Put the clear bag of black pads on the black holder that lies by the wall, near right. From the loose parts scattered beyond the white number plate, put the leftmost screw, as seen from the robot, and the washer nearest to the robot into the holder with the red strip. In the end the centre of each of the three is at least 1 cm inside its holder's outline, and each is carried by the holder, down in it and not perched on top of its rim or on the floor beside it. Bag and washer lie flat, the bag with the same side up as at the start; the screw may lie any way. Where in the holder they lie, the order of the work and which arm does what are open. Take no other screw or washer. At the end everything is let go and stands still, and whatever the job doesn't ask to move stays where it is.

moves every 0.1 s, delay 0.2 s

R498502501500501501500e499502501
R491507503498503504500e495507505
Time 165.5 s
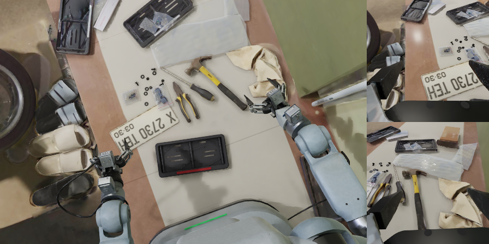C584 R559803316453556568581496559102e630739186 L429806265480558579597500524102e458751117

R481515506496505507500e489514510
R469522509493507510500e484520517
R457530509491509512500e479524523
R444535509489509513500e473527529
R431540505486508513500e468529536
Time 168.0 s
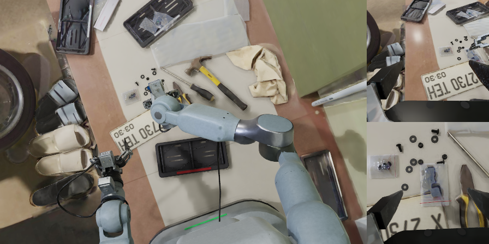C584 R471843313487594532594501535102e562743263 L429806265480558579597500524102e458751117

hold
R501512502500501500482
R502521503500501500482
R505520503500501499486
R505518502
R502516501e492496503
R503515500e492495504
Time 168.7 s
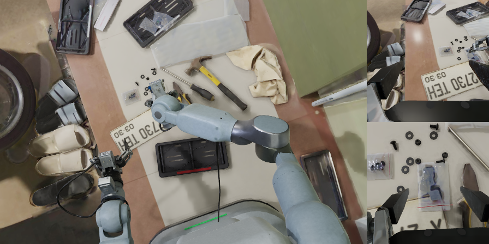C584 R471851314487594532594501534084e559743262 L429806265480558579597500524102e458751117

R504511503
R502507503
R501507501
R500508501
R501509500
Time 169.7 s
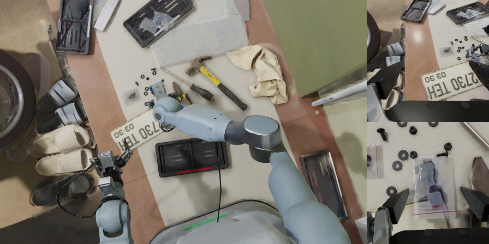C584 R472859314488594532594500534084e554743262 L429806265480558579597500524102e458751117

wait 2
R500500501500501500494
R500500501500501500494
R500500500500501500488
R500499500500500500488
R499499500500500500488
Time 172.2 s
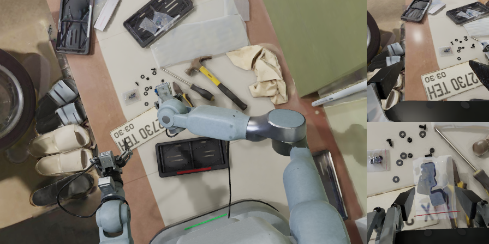C584 R481836307489594533595499532066e574738267 L429806265480558579597500524102e458751117

R519460472
R520461471
R521462471
R519464472
R518466475e524481505
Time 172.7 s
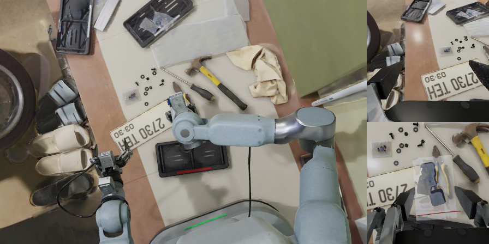C584 R494817295489594533594499533066e590733269 L429806265480558579597500524102e458751117

R510480484e513485506
R502491495
R499499498
hold
hold
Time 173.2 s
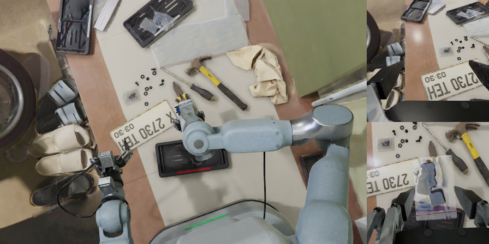C584 R498809289488594533594500534066e597729269 L429806265480558579597500524102e458751117

R498500499e501501499
R493501497499500503500e501505496
R486502495499501507500e503510490
R482503494498501509500e505516485
R477503492497502511500e505521480
R473503493497503514500e505524474
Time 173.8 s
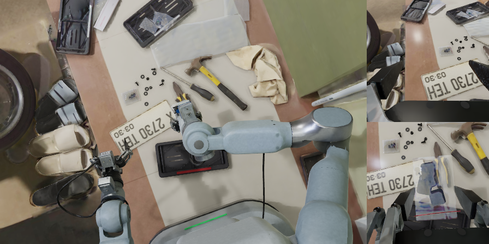C584 R493809288481593532594508533066e598733265 L429806265480558579597500524102e458751117

R474503494498504516500e508527468
R478503496498505516500e509528462
R482503498498506516500e510529456
R490504504498508516500e512527450
R501507508499509516500e514525444
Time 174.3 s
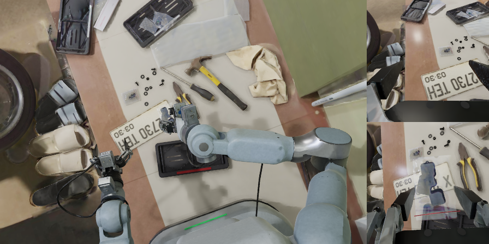C584 R479808287455584532589538526066e603746247 L429806265480558579597500524102e458751117

R514511511500510514500e516521439
R528516511501511511500e517516434
R542521512502512508500e517510431
R557526509503511505500e519503428
R571531504503511502500e520496426
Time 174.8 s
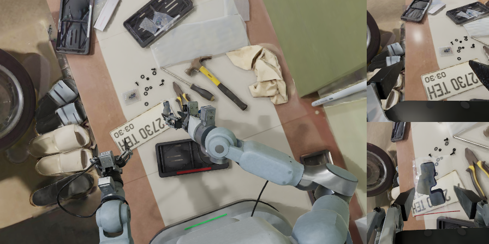C584 R486812293444571542582555515066e609753220 L429806265480558579597500524102e458751117

R584535496503510499500e519488425
R594537487503508495500e519481426
R604537478502507491500e518473429
R610535468501505489500e517466432
R613531459500502487500e516460436
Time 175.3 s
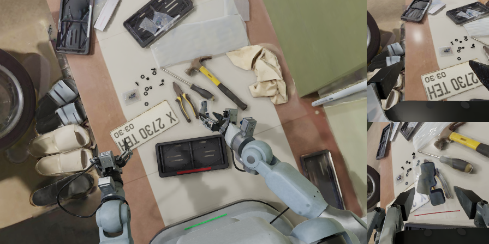C584 R527827292453568556585552509066e619747186 L429806265480558579597500524102e458751117

R615527450498500485500e514455441
R613520444497498484500e512452447
R610513439495497483500e510449453
R606505436494496483500e508448459
R598498436493495484500e506448466
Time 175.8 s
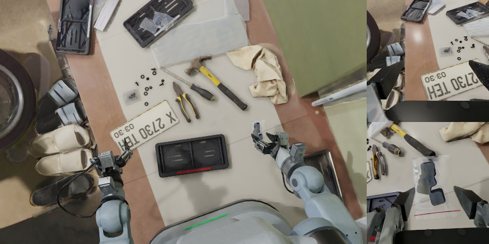C584 R580837269469579553595529511066e625727159 L429806265480558579597500524102e458751117

R591493438492494485500e505451472
R581488442492494487500e503454478
R571485448492495488500e502459482
R560484455492496489500e501465487
R547485464493496492500e501472491
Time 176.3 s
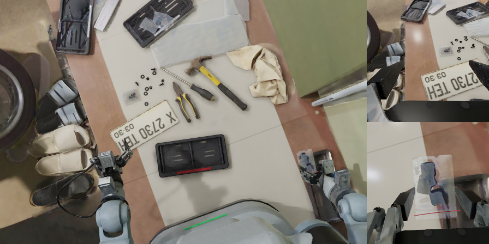C584 R622833241484590541598508520066e628705145 L429806265480558579597500524102e458751117

R533488475495497494500e500479494
R521492485497499496500e500487496
R509497493e500494498
R503499498
hold
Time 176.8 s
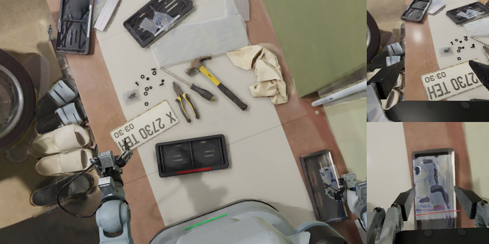C584 R637829230492594533597500523066e628696142 L429806265480558579597500524102e458751117

hold
hold
R504514500 L500500500500500500460
R506528501 L500500500500500500460
R505536501 L500500500500500500460
R503536501 L500500500500500500460e490497499
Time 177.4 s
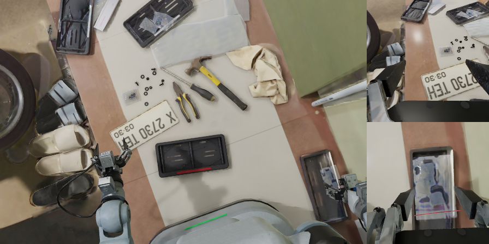C584 R638833230492594533597500524066e629698143 L429806265480558579597500524075e457751117

R502532500 L500500500500500500468e488497499
R501520501 L500499501500501500480
R500516501 L501499501500500500492
R500516501
R499516500
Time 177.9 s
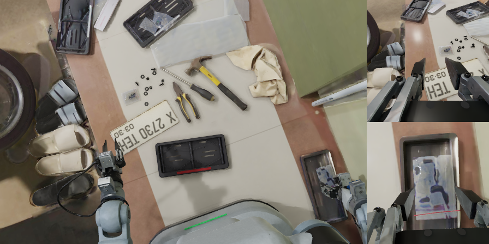C584 R639847230492594533597500524066e629708148 L429806265480558579597500524031e454750116

R500513500 Le491497500
R499510501 Le489497499
R499508501
R499508501
R500508501
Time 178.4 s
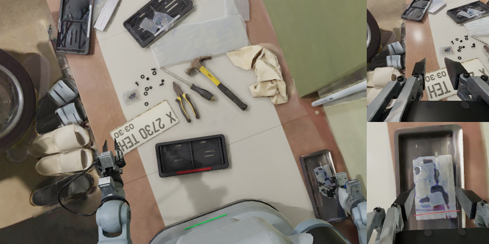C584 R639852230492594533597500523066e629712150 L429806265480558579597500524031e452750116

R500508501
R499507501 Le491497500
R499504501 Le491497500
R499502502
hold
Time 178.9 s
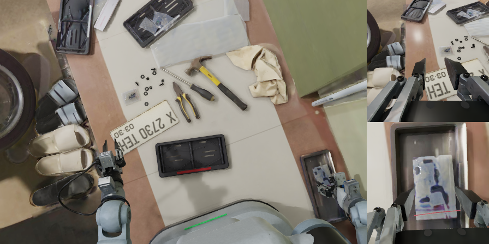C584 R639855230492594533597500523066e629714151 L429806265480558579597501524031e451749116

hold
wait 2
R500500500500500500514
R500500500500500500510
R500500500500500500507
hold
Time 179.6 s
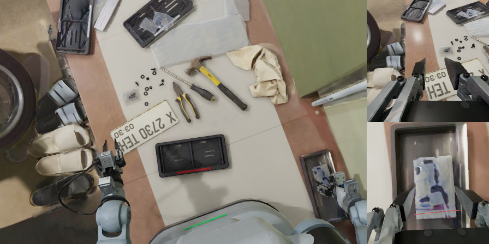C584 R639855230492594533597500523075e629714151 L429806265480558579597500524031e450749116

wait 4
R500491500
R500482500
R497467501
R493458501
R487456502
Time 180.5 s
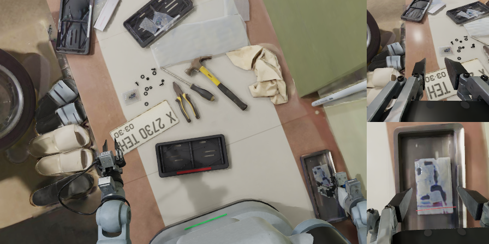C584 R639849230492594533597500523075e629710148 L429806265480558579597500524031e450749116

R484458502
R488474502
R495490501
R499498500
hold
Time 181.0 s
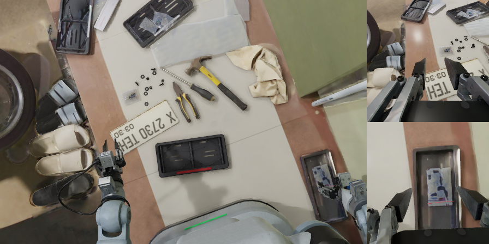C584 R634834231492594533597500524075e628700143 L429806265480558579597500524031e450749117

hold
L502504502e499501502
L508513509500500497500e498506510
L517527518498501493500e497513521
L525538528497501491500e497519533
L535546537496502490500e496522544
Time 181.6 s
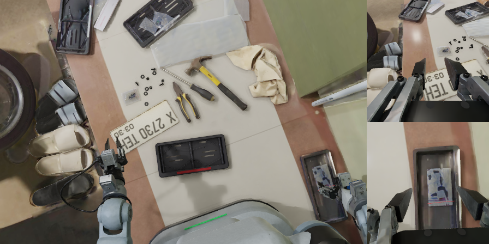C584 R634834231492594533597500524075e628700143 L433810269483559579597496524031e449752122

L542551543495503490500e494522554
L545552548494504491500e492520562
L545551551493504492500e491516569
L541548551493505495500e490511574
L532543550492505499500e489504577
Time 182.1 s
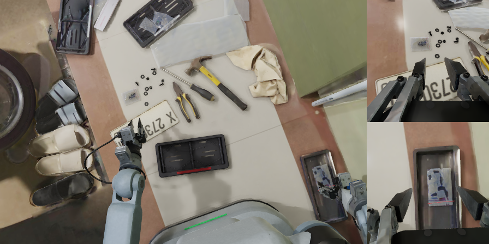C584 R634834231492594533597500523075e628700143 L453834291498567574596481520031e445760148

L518539548492504503500e489497577
L503530547493504506500e490490575
L487523543493502508500e490484570
L473514541494500510500e491480563
L466506538495500510500e493479555
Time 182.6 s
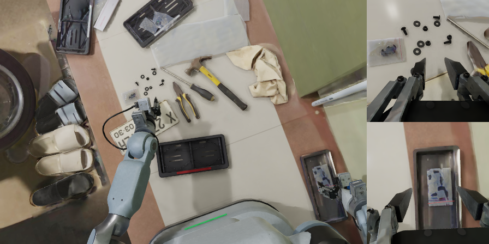C584 R634834231492594533597500523075e628700143 L460850314500576565598486517031e439759182

L464500532497499510500e495480544
L468498523498498508500e497484532
L481499513499499505500e499490518
L493500505e500496508
hold
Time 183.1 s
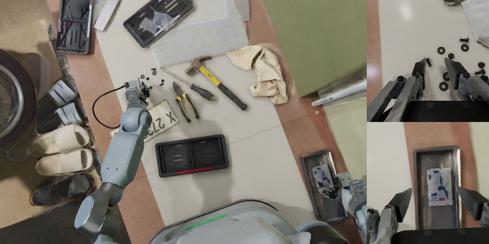C584 R634834231492594533597500523075e628700143 L445850328488578561598500519031e436751202

L502501500
hold
hold
L502501500
L502501500
L502500500
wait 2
L501503499500500500495
L500506498500500500495
L500506498
L498507497
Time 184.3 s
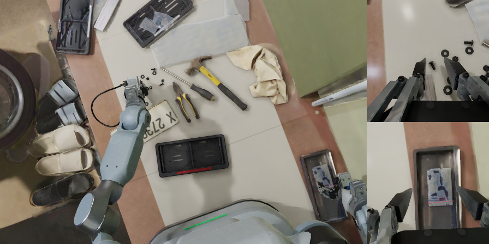C584 R634834231492594533597500523075e628700143 L445851329487578561598501519028e436750204

L499508497
L499507497
L499507497e499497504
L500508498e499497505
L497506499
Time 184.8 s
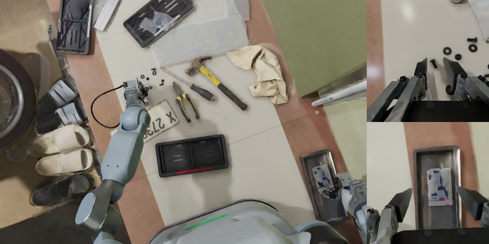C584 R634834231492594533597500523075e628700143 L445854328488578561598500520027e437750205

L497506499
L500507499
L500505499
L499504500
L499504500
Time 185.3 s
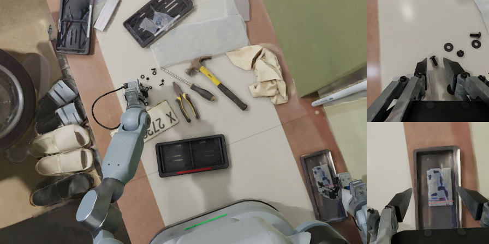C584 R634834231492594533597500523075e628700143 L444857327487578561598501519027e438750206

L500504500
L499503500
hold
L499501500
L500502500e498496505
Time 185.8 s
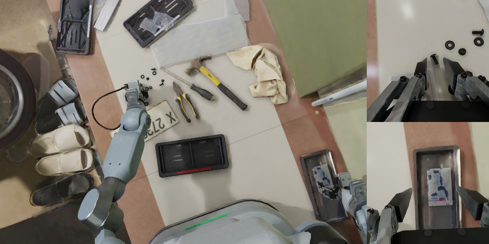C584 R634834231492594533597500523075e628700143 L444858327487578561598501519027e439749207

L500503500e498496505
L497502500
L497502500
L500502500
L500502500
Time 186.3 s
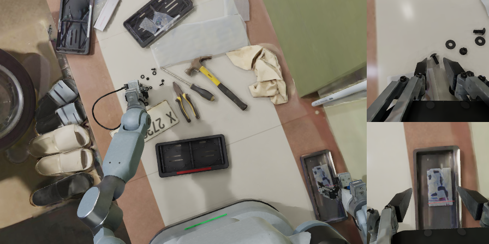C584 R634834231492594533597500523075e628700143 L444859327487578561598501519027e438749208

L500502500
L499503499
L500500500
hold
hold
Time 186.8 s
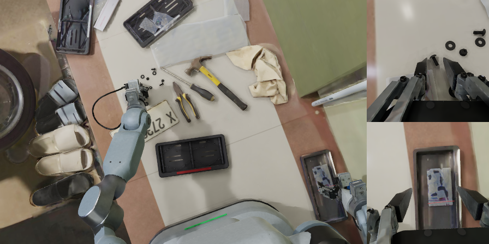C584 R634834231492594533597500523075e628700143 L444859328487578561598501519027e439749209

hold
hold
L500500500500500500494
L499500500500500500494
L499500500500500500488
L499500500500500500488
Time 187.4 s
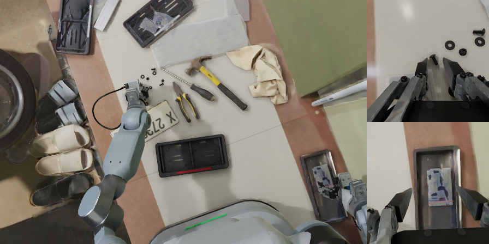C584 R634834231492594533597500523075e628700143 L444859328487578561598501519021e439749209

L499500500500500500490
L499500500500500500492
L500500500500500500494
L499500500500500500495
hold
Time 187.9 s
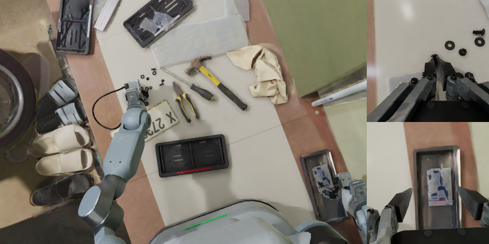C584 R634834231492594533597500523075e628700143 L444859328487578561598501519005e439749209

hold
hold
L500501500500500500504
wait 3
L501493500
L501486500
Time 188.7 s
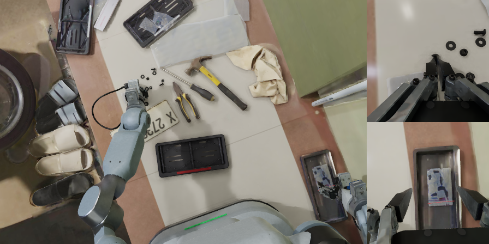C584 R634834231492594533597500523075e628700143 L444859328487578561598501519005e438748208

L501477500
L502472500
L504481501
L504492502
L502500499
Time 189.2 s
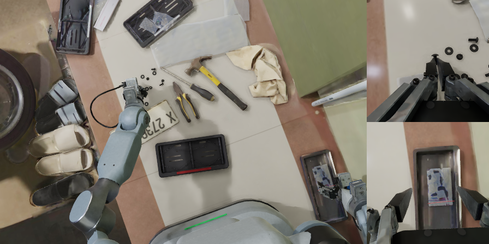C584 R634834231492594533597500523075e628700143 L443850328487578561598501519005e433748205

hold
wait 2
L503499497e499501497
L508497492501499500500e495501493
L518494484502497500500e491502488
L530494471501497499500e488502483
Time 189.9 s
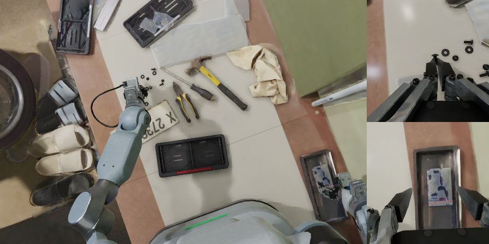C584 R634834231492594533597500523075e628700143 L445849326486578561598501522005e431748202

L543495455499498497500e485502479
L548497438497497497500e483501475
L552501421494497496500e483501474
L555503406490497494500e483500474
L550502397487497495500e484498475
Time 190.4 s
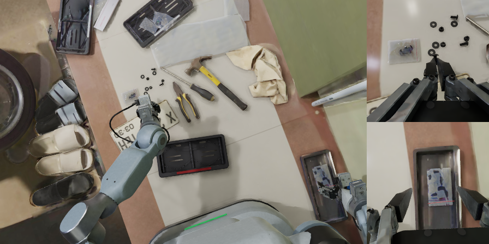C584 R634834231492594533597500523075e628700143 L461848302483581557596499530005e425748194

L544499396486497495500e486498478
L537497404486498496500e488497481
L526495422488499497500e491497485
L517495452492500498500e494498491
L507497480497500499500e497499496
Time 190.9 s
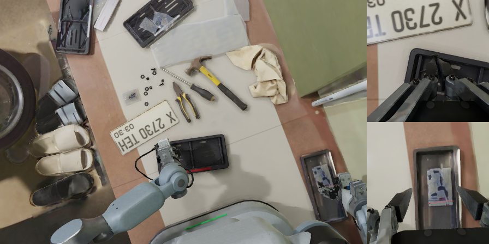C584 R634834231492594533597500523075e628700143 L480848254486593535593500536005e418747184

L502499496
hold
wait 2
L500507499
L501512498
L501514497
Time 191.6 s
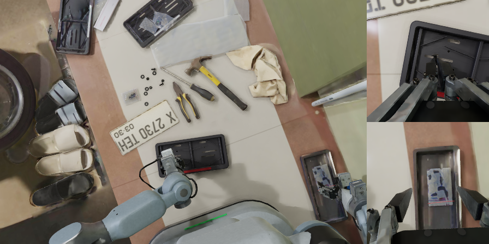C584 R634834231492594533597500523075e628700143 L482848249487594532593500536005e418747182

L502511498
L501507500
L501506500
L501507501
L501508500
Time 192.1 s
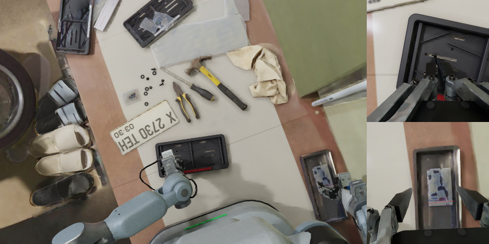C584 R634834231492594533597500523075e628700143 L482853248487594532593501536005e419748182

L501508500
L501506500
L501503500
hold
hold
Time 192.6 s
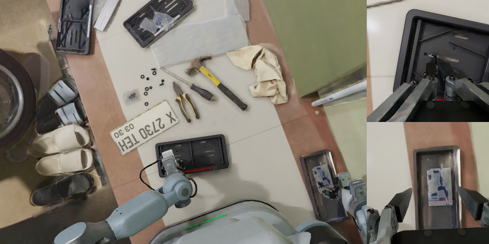C584 R634834231492594533597500523075e628700143 L482856248487594532593501536005e420749182

hold
hold
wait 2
L500500500500500500526
L500500500500500500526
L500500500500500500521
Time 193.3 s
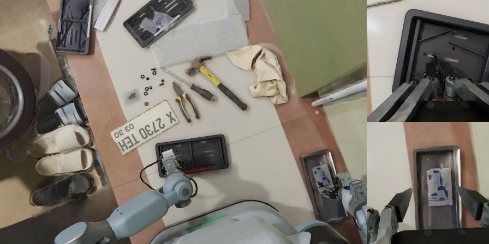C584 R634834231492594533597500523075e628700143 L482856248487594532593501536009e420749182

L500500500500500500507
hold
hold
hold
hold
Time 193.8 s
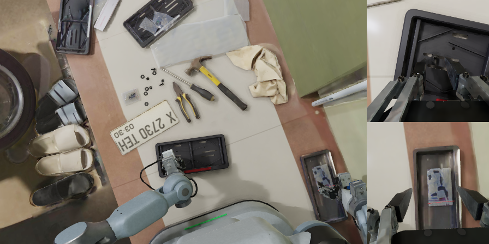C584 R634834231492594533597500523075e628700143 L482856248487594532593501536030e420749182

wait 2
L500493500
L500485500
L500475501
L499469503
L500479504
L500491503
L498498501
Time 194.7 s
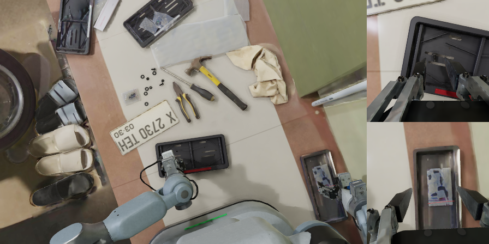C584 R634834231492594533597500523075e628700143 L483847248487594532593500536030e417747182

L498499501
L498499501
L498499501
L498499501
L498499501
L498499501
L499499501
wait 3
L498501505e501500502
L492503519500500502500e504501507
L484505539501499503500e508503513
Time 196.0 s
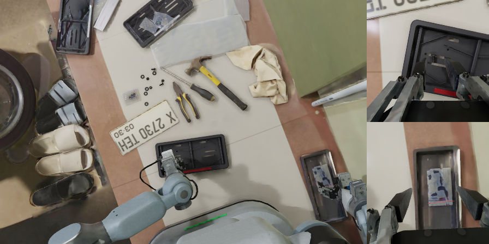C584 R634834231492594533597500523075e628700143 L482846248487594532593501536030e418747183

L477506556502498503500e512503519
L469507566501497504500e515503523
L463506571500495504500e518503527
L462504571499494502500e520502530
L461504566497493500500e521500531
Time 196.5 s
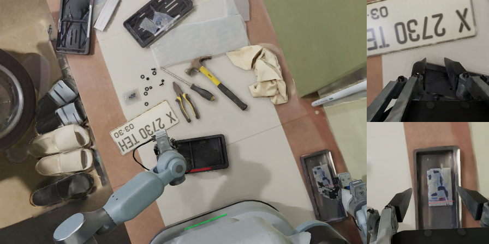C584 R634834231492594533597500523075e628700143 L471849274482593532592505538030e423748191

L464503557495492498500e523498531
L470503548494492496500e523497530
L477503537494493495500e521496528
L484504526494494494500e519495524
L490504517494495493500e516495520
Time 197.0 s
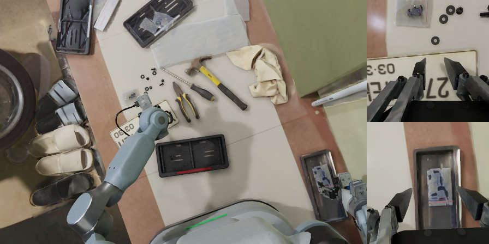C584 R634834231492594533597500523075e628700143 L456850301484596522588504547030e433747205

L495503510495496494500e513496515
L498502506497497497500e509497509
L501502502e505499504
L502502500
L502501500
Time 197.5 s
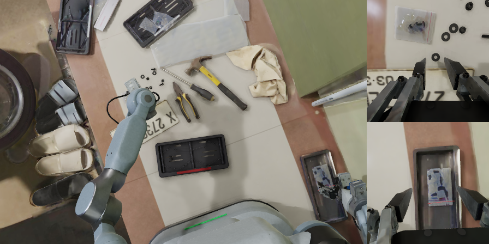C584 R634834231492594533597500523075e628700143 L453851306490598515586501551030e438746213

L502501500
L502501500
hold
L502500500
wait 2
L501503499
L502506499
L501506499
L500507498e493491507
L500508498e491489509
